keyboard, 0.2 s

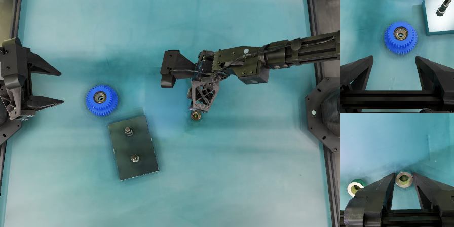R 92 791 242, -17 98 3, 18 0 98, 25. L -247 676 210, 67 73 12, 17 1 -99, 63. Camera 805, 3 98 22, 100 -3 0

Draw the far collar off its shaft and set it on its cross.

R> z10
